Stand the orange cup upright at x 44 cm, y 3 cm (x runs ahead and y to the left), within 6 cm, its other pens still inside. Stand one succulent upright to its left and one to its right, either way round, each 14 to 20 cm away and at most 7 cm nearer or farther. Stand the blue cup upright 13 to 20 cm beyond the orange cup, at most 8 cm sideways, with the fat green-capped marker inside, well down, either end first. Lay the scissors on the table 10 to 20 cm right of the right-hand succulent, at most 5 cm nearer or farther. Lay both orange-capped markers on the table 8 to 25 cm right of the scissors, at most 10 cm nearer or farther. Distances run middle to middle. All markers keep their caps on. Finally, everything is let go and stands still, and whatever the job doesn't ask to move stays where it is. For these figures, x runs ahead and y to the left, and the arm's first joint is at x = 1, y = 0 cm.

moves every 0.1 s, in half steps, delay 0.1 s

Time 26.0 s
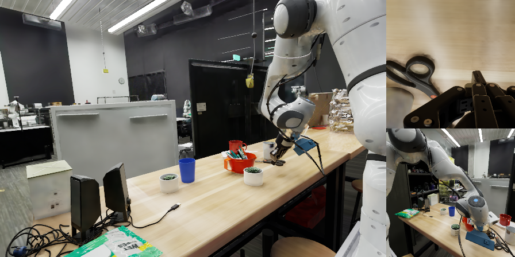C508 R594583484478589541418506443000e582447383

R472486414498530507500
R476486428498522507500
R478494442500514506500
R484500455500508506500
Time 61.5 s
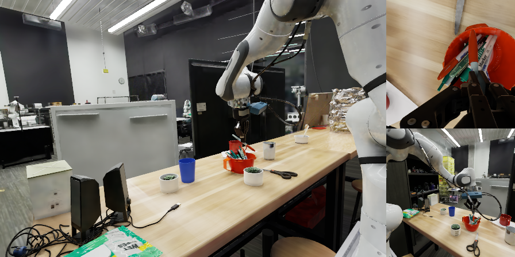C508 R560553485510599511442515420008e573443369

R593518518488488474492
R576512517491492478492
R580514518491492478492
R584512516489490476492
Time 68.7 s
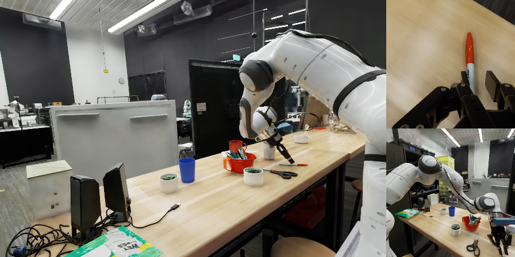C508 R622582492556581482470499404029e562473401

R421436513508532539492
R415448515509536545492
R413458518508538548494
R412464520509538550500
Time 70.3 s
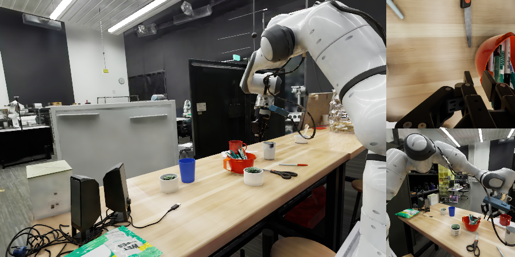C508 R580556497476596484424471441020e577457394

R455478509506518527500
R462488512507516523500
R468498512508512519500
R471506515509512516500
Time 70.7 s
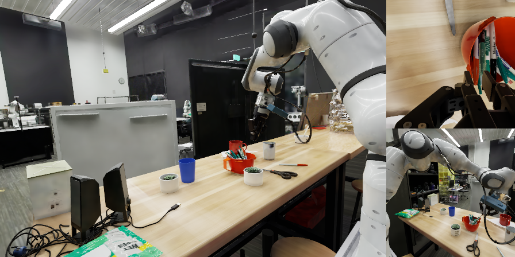C508 R574554497465593487423463448020e579455392

R474508516508512514500
R474508518508512514500
R476508518510510514500
R479506519510510514500
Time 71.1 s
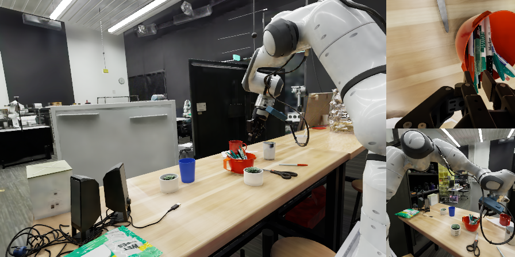C508 R571555497462592488423461450020e579455392

R482502518510508512500
R489498518509506510500
R491496519509506508500
R493494519509506508500
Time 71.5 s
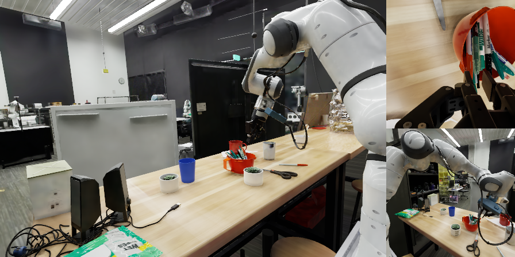C508 R569557497460591489423460451020e579455392

R493494519509506508500e518492497
R493494519509506508500
R496496514508504506500
R498496509506502505500
hold
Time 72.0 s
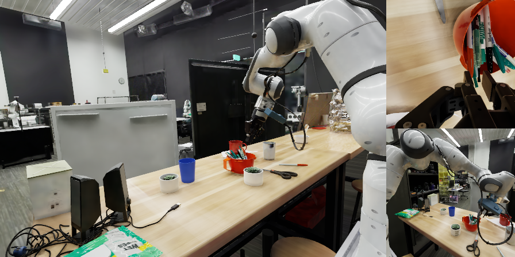C508 R569556499457590493422459452020e580454392

hold
hold
hold
hold
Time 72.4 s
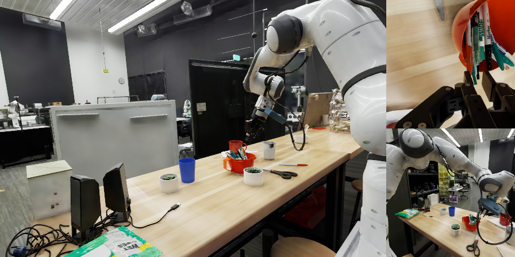C508 R568556499456590494423459452020e581454391

hold
hold
hold
hold
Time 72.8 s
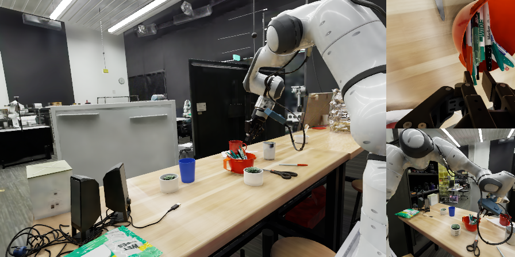C508 R568556499456590494423459451020e581454391

hold
R495514497499504498500
R488528495499508498500
R482538495498508501500
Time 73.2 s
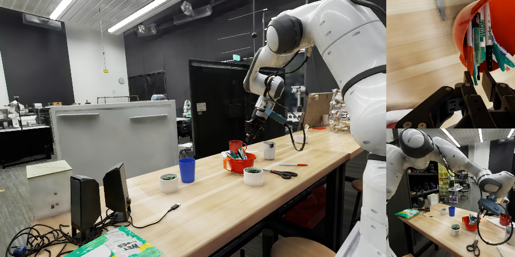C508 R568556499456590494423459451020e581454391

R477540494498506499500
R482530497
R485528500
R486526502
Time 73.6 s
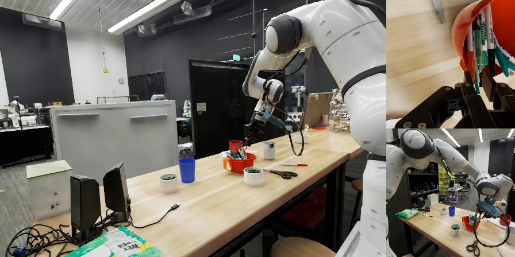C508 R566561498456589495422459453020e580454392

R486526502
R489522503
R489522503
R489522503
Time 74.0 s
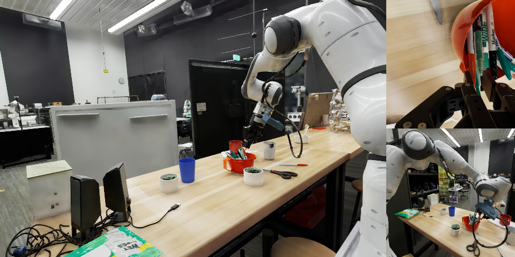C508 R565564497456589495422458454020e579455392

R489524503
R487526504
R490522503
R493516504
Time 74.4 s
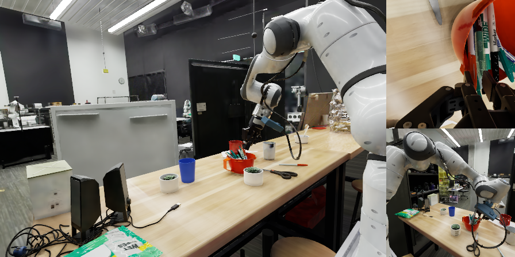C508 R564565497456589495422458454020e579455393

R495512504
R495508504
R495508504
R495508504
R497508503
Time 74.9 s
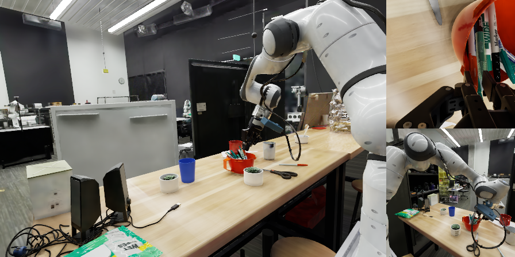C508 R563566497456590495421459454020e578456393

R499506504
R501502504
R503500503
R503500503
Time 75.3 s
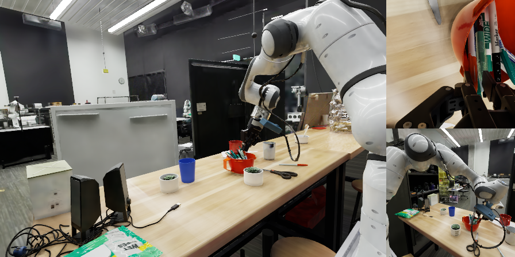C508 R563567497456590495421459454020e578456393

R503500503
hold
hold
hold
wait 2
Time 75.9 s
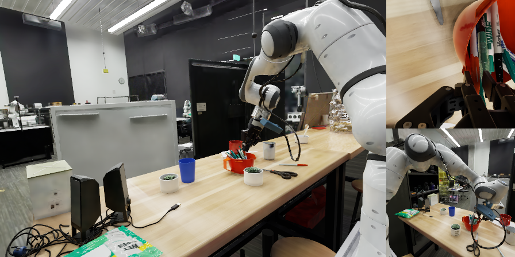C508 R563567498457590495421460454020e577456393

hold
hold
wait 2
R499498498501500502479
R499498498501500502479
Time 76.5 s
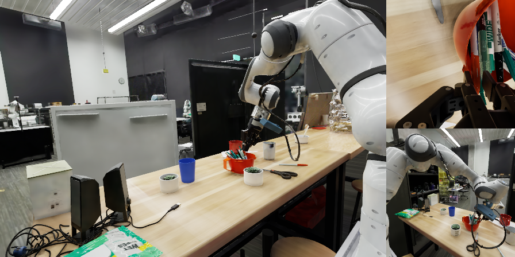C508 R563567498457590495421460454019e577456393

R499498498501500502482
R501500498500500500488
R501500498500500500488
R501500498500500500488
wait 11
R500486508
R500474521
R503456530
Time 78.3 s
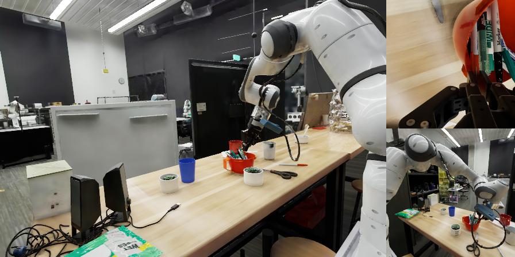C508 R563567498457590495421460454011e577456393

R504440541
R511416545
R520398544
R536412531493494490490
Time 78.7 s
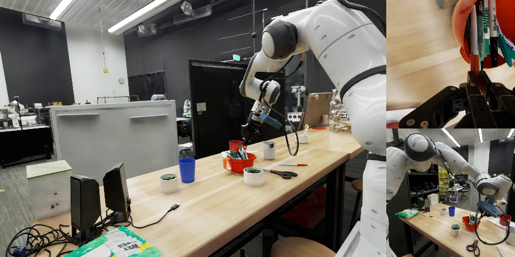C508 R564559503455589497422459452011e578456394

R549432517490488482490
R554470498487480471490
R555502488487474464490
R557528483487470458490
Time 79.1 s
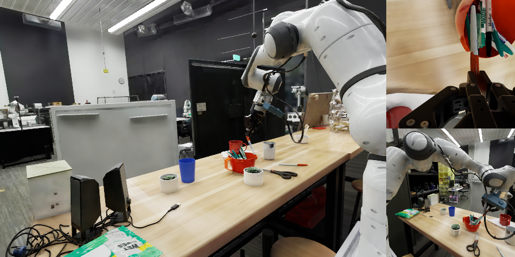C508 R570549505461592493423463447011e580456394

R561544480487466456490
R562550477488464453490
R562550477488462453490
R562546477489462455490
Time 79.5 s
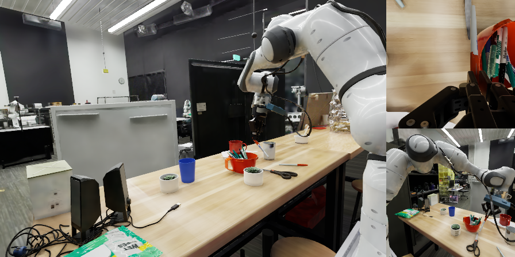C508 R579555500481597483427475437011e578458396

R562542477489462455490
R564542477491462455490
R565542474491462455490
R565544474493462456490e471508494
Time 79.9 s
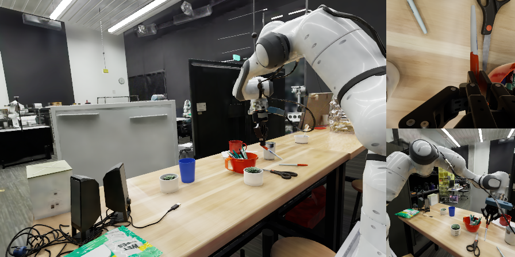C508 R588562495505597476436484425011e574461397

R566544476495462456490e472506492
R564544477496462457490
R562544477496462459490
R562544477496460459490
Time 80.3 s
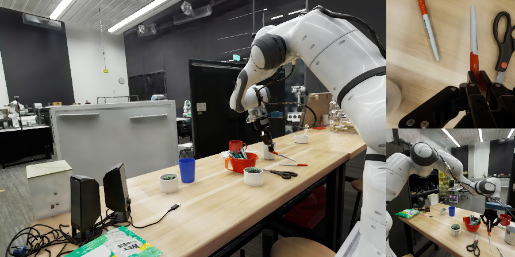C508 R597569490529592474448492415011e570462396

R562542477496460457490
R554544479497464461490
R544544487496468466490
R534536494498474471490
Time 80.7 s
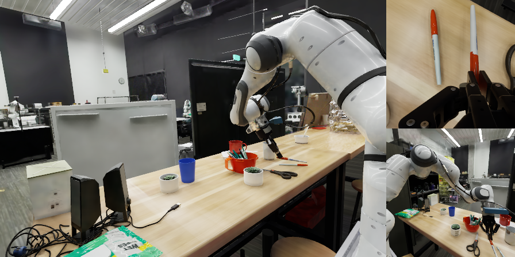C508 R606576485549584478464497407011e565463394

R524532503501482481490
R516526510502488487490
R510522514504492493490
R508518514504494493490
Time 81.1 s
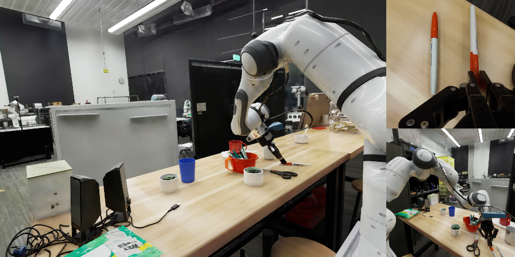C508 R609583483557580480470497405011e561466395

R507516515505494494490
R504516513505496494490
R504518513505496496490
R502518514505496496490
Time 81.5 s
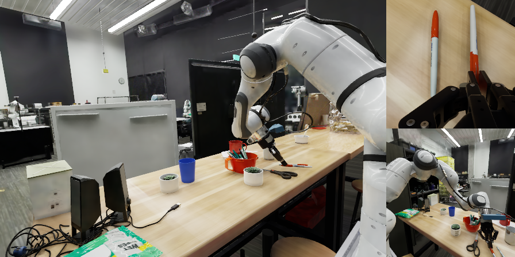C508 R610585483558579480471497404011e561467395

R500514515505496496490
R498510513505498496490
R498508513
R496506514
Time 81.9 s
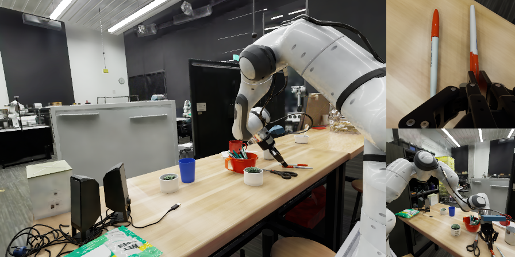C508 R611586483558579481472497404011e560468396

R496504514
R496504514
R495504512
R497502509
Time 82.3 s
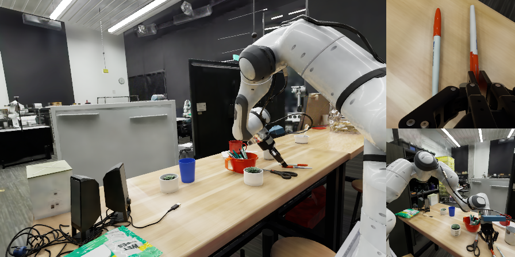C508 R610587484558579482473498404011e560468396

R498500507
R499500504
R501498504
R501498504
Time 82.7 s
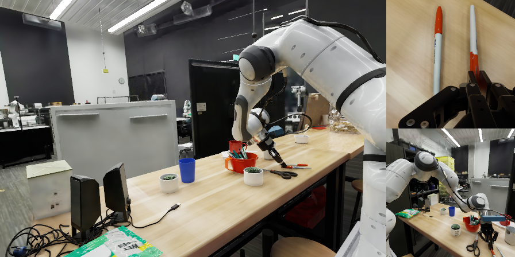C508 R610587484559579483472500404011e560469396

R501498504
hold
hold
hold
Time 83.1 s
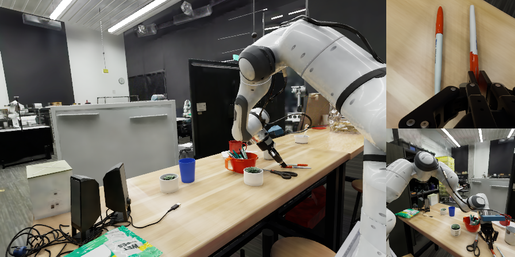C508 R610587484559579483473500404011e560469396

hold
hold
hold
hold
hold
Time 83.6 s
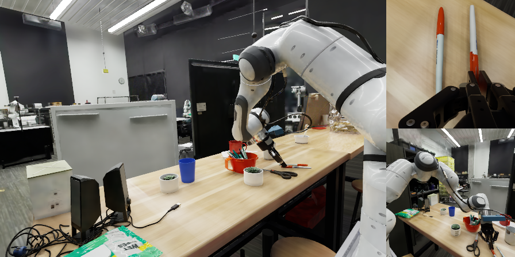C508 R610587485560579483472500404011e560469396

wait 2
R499500498498500501514
R499500498498500501511
R499500498498500501511
hold
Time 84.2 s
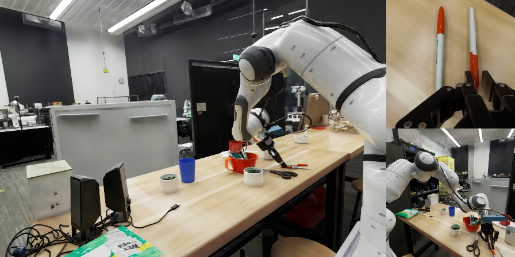C508 R610587485559579483472500404022e560469396

hold
hold
hold
hold
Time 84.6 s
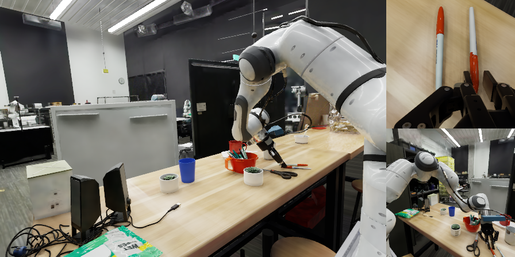C508 R610587484559579483472500404022e560469396

hold
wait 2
R488466502501502502500
R476434503
R457416503510516505500
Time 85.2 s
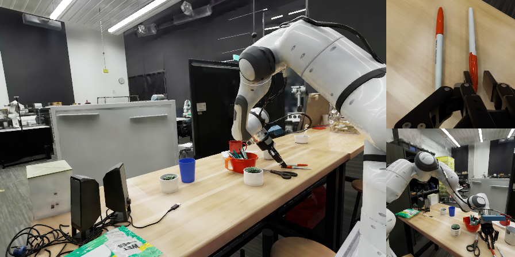C508 R610586485559578482472499404022e560468396

R441410497517528509500
R426414489523540514500
R415424482526546517500
R408436480526548517500
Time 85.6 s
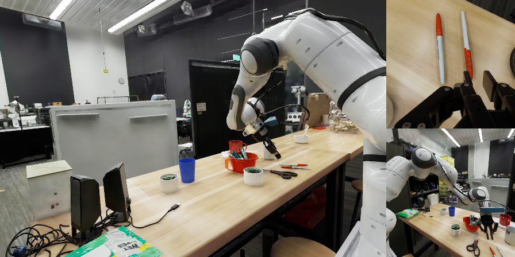C508 R601573487554582481459506409022e562464392

R404446481526550517500
R423462481519538513500
R428470482519540513508
R428474484521542513508
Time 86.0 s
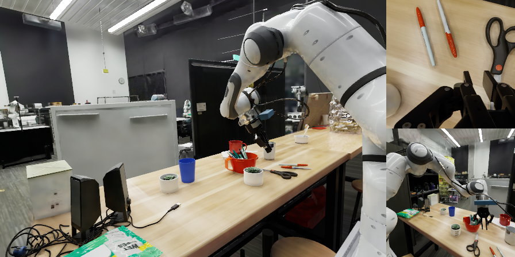C508 R591567486546587480444511418023e563460389

R420474484524548516506
R411472483524550516500
R404470481524552518500
R402470481524552518500e511466461
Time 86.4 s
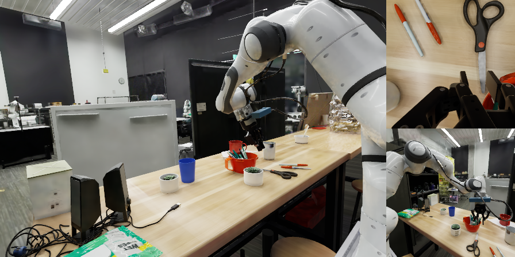C508 R580564486537591481428516433031e562458386

R400470480526552517500
R402472481524550518500
R425482481519538515500
R434488482517534516500
